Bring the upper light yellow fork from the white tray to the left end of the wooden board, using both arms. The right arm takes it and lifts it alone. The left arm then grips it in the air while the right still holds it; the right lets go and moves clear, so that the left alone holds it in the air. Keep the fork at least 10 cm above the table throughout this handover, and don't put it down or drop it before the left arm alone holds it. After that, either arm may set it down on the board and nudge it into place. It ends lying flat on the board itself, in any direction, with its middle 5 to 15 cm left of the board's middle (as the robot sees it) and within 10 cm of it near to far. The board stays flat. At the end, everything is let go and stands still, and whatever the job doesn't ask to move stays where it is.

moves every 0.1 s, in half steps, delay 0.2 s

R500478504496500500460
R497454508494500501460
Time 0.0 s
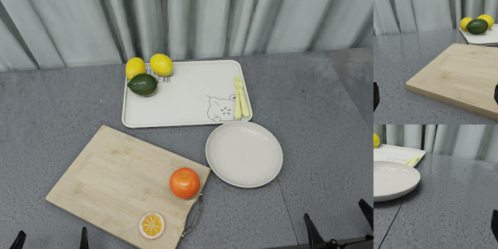C554 R577640301485511598598486516106 L438640288490513599599510509107

R491430531486502503460
R485414555480502504460
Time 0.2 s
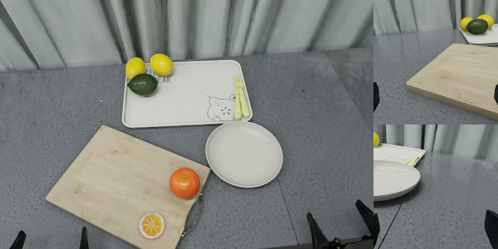C554 R577640301486512598598487516083 L438640288490513599599510509107

R474426590476504504460
R466440615475504506470
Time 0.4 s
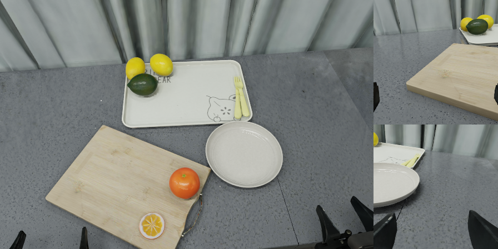C554 R576635303486518597598488516054 L438640288490513599599510509107

R460458631478504504486
R458466637482506502500
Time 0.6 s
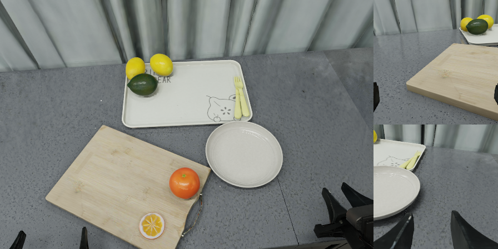C554 R574630312486529595598491517020 L438640288490513599599510509107

R454470636486506501500
R452472636488506501500
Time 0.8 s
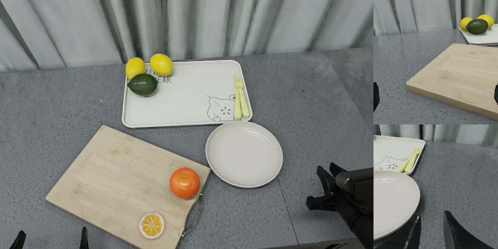C554 R571628323487537592599494516017 L438640288490513599599510509107

R454472634488506499500
R460478631486506497500
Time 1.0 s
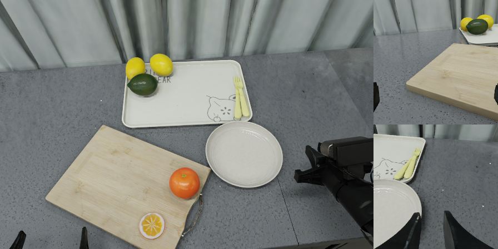C554 R566628335487542590599496516017 L438640288490513599599510509107

R465474627486508497500
R463474623484508499500
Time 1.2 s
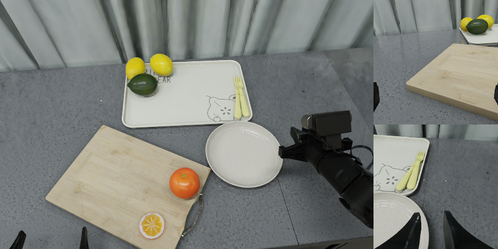C554 R562628347488546588599497516017 L438640288490513599599510509107

R459470621484506497500
R457466619484506497500
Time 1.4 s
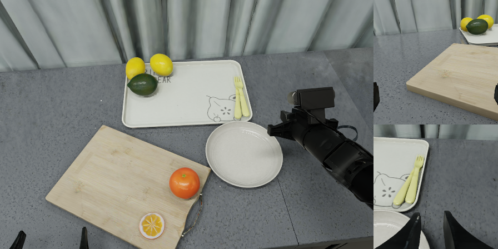C554 R559629358490552585599498513017 L438640288490513599599510509107

R454460614486504499500
R452456612486504499500
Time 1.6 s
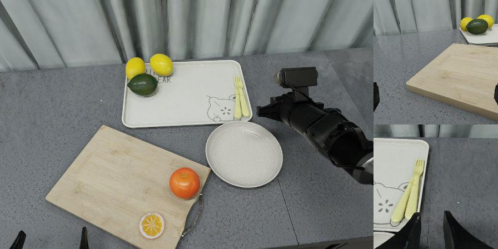C554 R555630370492558581599498511017 L438640288490513599599510509107

R453452600488504499500
R456450590488504499500
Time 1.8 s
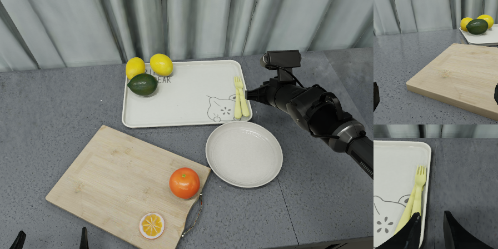C554 R551632378493562578599498510017 L438640288490513599599510509107

R464454569492504499500
R469458554494502499500
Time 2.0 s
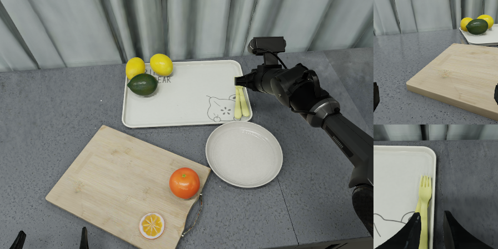C554 R547634389495567574600499509017 L438640288490513599599510509107

R479460532498502500500
R486456519502502500500
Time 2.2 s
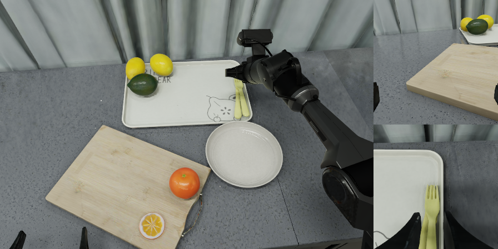C554 R542639398496572569600499507017 L438640288490513599599510509107

R493444505506500501500
R498430498510500501500
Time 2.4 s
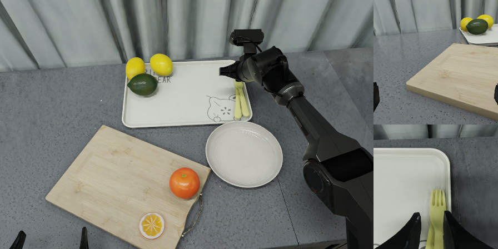C554 R540645401497575566600498507017 L438640288490513599599510509107

R501412492512500501500
R503400488514500501500
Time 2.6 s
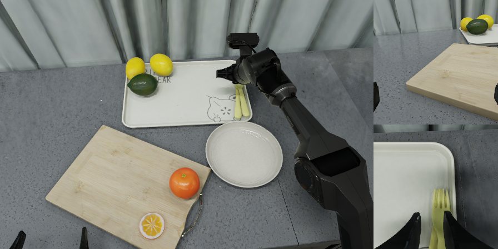C554 R539649402497577564600498506017 L438640288490513599599510509107

R505394486516500501500
R507394485516500503500
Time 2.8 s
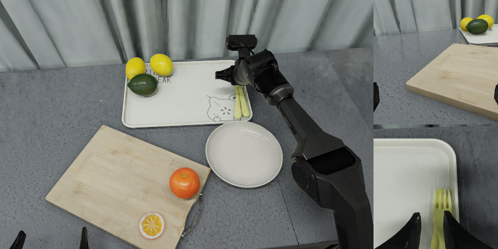C554 R539649403497577563600498506017 L438640288490513599599510509107

R507394485516500503500
R507394487516500501500
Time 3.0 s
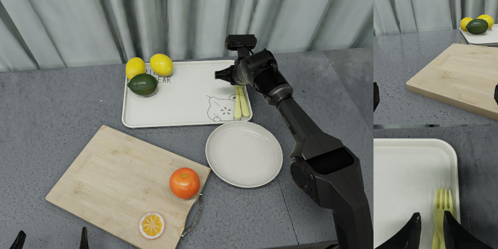C554 R539649402497577563600498506017 L438640288490513599599510509107

R507398487516500501500
R505412488514500501500
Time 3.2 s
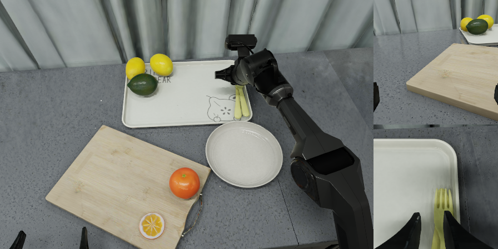C554 R539647402497577564600498506017 L438640288490513599599510509107

R505434492512498501500
R504462496508498501500
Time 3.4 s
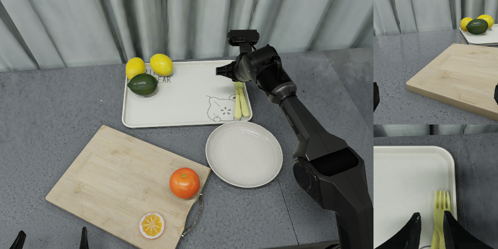C554 R539643401497576566600499506017 L438640288490513599599510509107

R502486500
hold
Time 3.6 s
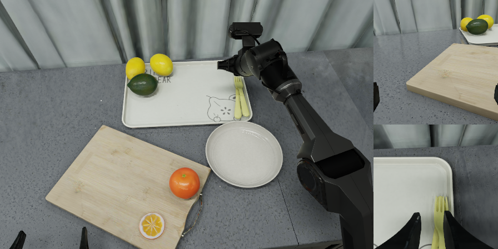C554 R539636401496573568600499507017 L438640288490513599599510509107

R502506504
R502506504
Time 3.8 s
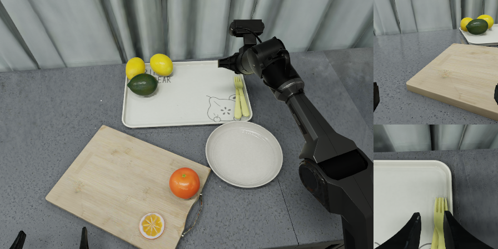C554 R539635401496573569600499507017 L438640288490513599599510509107

R502504502
R502504502
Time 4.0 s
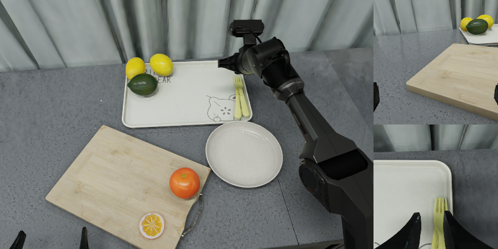C554 R539636401496573569600499507017 L438640288490513599599510509107

hold
hold
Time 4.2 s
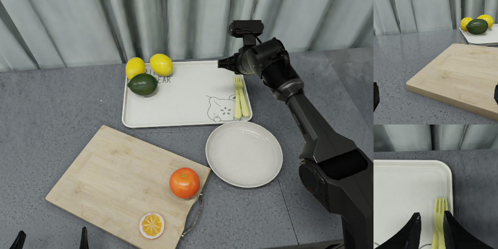C554 R539636401496573569600499507017 L438640288490513599599510509107

hold
R505510494496502500500
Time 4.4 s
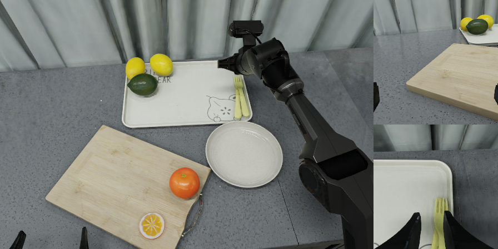C554 R539636401496572569600499507017 L438640288490513599599510509107

R507518489
R512532481492500499500
R512536475492500501500
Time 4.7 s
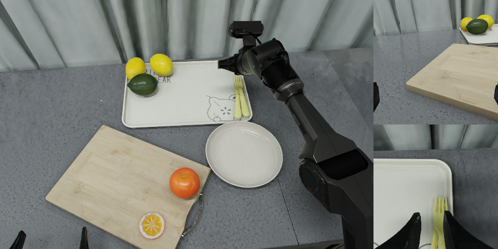C554 R539638400496574567600498507017 L438640288490513599599510509107

R512538477492500501500
R510540479492500503500
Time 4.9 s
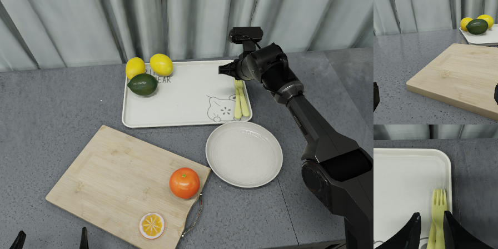C554 R541642398497576565600497508017 L438640288490513599599510509107

R506538482494502503500
R503536484494502503500
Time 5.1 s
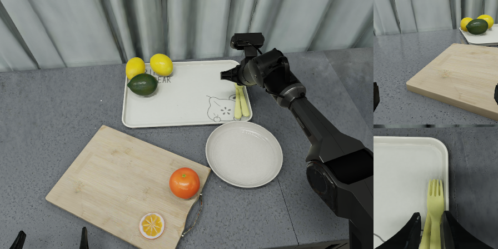C554 R542646396497577564600497508017 L438640288490513599599510509107

R499526490
R499518492
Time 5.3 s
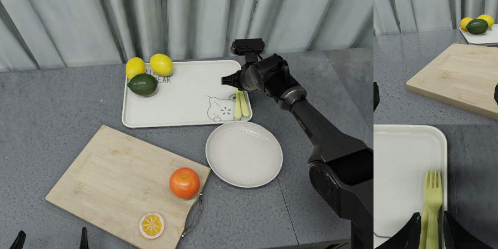C554 R543649395497578562600497508017 L438640288490513599599510509107

R498506496
hold
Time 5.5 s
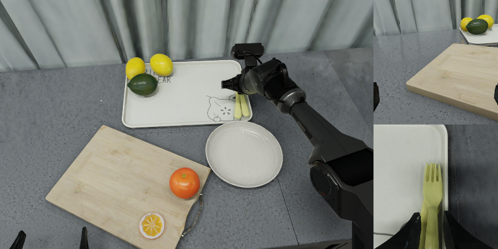C554 R543651395497579562600497508017 L438640288490513599599510509107

R498498496
R500496496
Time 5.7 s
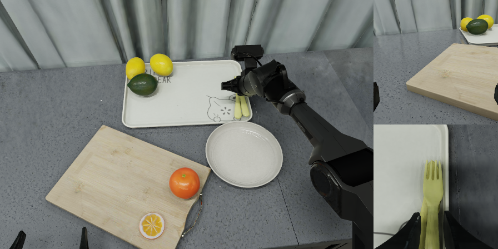C554 R543652394497579562600497508017 L438640288490513599599510509107

R500498496
hold
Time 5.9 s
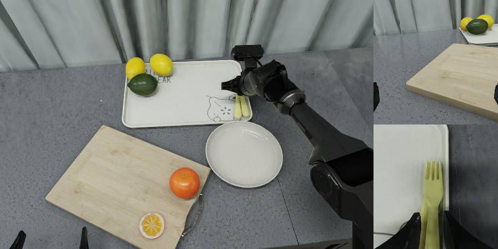C554 R543652394497578562600498508017 L438640288490513599599510509107

hold
hold
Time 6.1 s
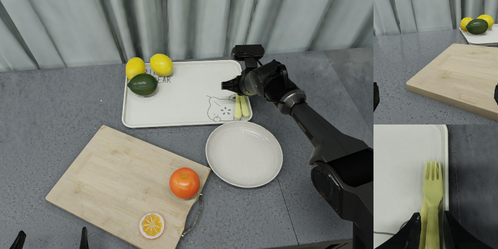C554 R543651394497578562600498508017 L438640288490513599599510509107

hold
R498510500
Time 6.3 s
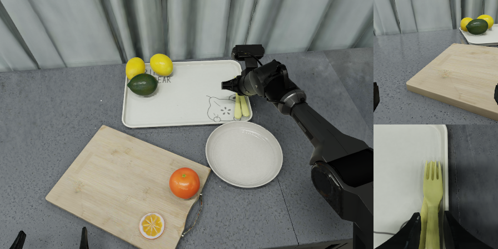C554 R543651394497578562600498507017 L438640288490513599599510509107

R496516500
R496516502500498502500
R496518502
R496520504
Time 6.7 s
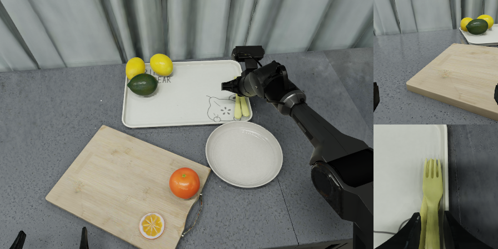C554 R543652394497579562600499507017 L438640288490513599599510509107

R498520504
R498520504
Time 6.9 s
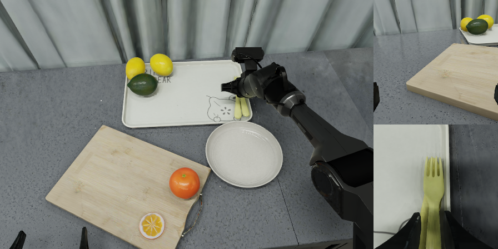C554 R542653394496579562600499507017 L438640288490513599599510509107

R498524502
R500522502
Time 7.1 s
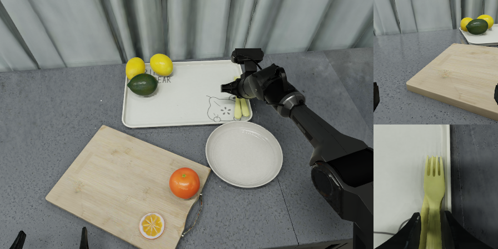C554 R542654394496578562600500508017 L438640288490513599599510509107

R500518502
R500512502
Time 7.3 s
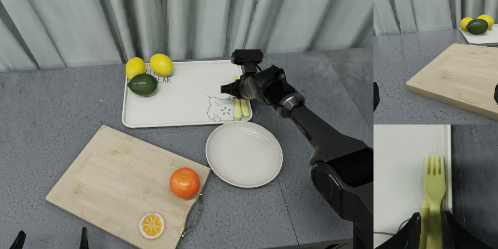C554 R542655394495578562600500508017 L438640288490513599599510509107

R500512502
R500512502
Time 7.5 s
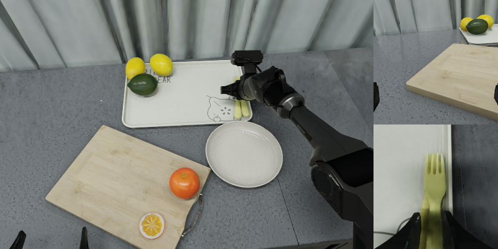C554 R542655394495578562600500508017 L438640288490513599599510509107

R500512502
R500512502
R500510502
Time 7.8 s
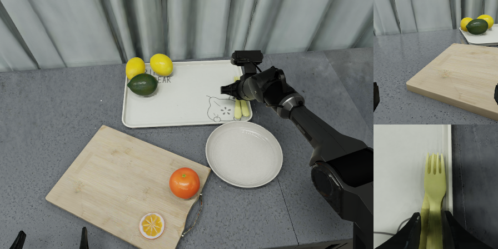C554 R542655394495578562600500508017 L438640288490513599599510509107

R500508500
hold
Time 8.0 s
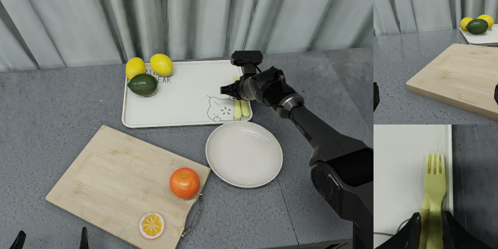C554 R542656394495578562600500508017 L438640288490513599599510509107

hold
hold
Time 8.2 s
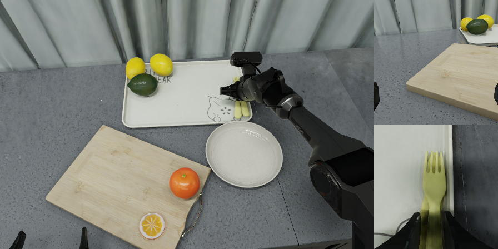C554 R542657394495578562600500508017 L438640288490513599599510509107

R500500500500500500483
R500500500500500500483
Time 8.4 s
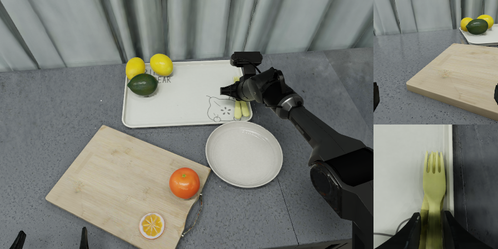C554 R542657394495578562600500508017 L438640288490513599599510509107

R500500500500500500488
R500500500500500500489
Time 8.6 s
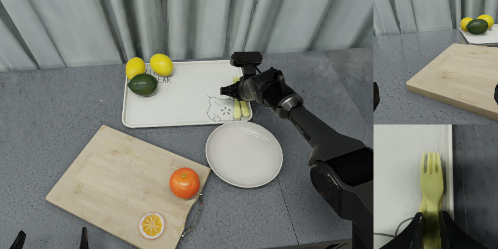C554 R542657394495578562600500508012 L438640288490513599599510509107

R500500500500500500489
hold
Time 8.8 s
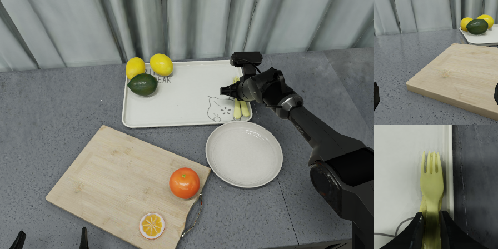C554 R542657394495578562600500508012 L438640288490513599599510509107

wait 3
R500492500 L500500500500500500460
R500484500 L500500500500500500460
R500466500 L500500500500500500460
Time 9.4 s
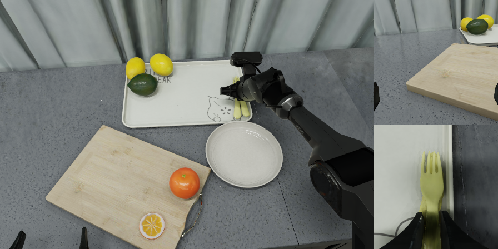C554 R542657394495578562600500508012 L438640288490513599599510509100

R500446500 L500500500500500500472
R477432482500484496490 L504488500497504506484
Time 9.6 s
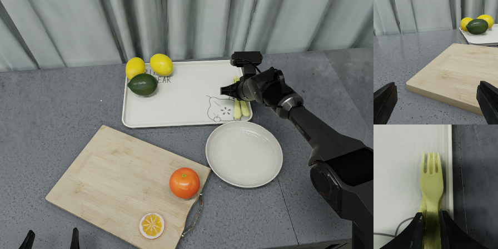C554 R542656394496579562600499508012 L438640288490513599599510509061

R457424462499470492490 L510476503493506509495
R430420434501448488490 L520458506486512519500
